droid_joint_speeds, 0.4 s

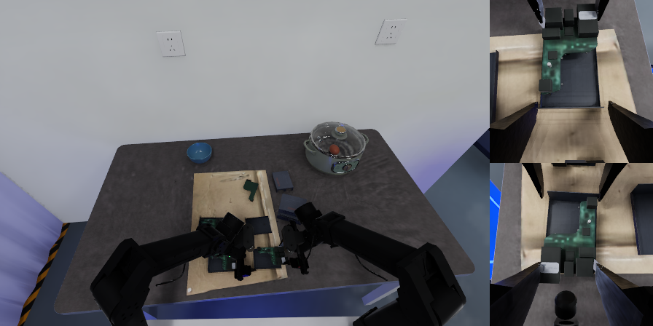R joints 24 88 51 -38 -26 -64, 244 -115 43, -1 51 -86, 100 1 -1, 60. L joints -40 101 58 -21 23 46, 245 -6 24, -2 -57 -82, -100 3 0, 77. Camera -43 28 837, 67 -3 -74, -6 -100 -1

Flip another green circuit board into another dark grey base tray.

[0.07, 0.06, -0.05, 0.14, 0.04, 0.09, 0.79, 0.00, -0.01, 0.01, -0.02, 0.00, 0.00, 0.30]
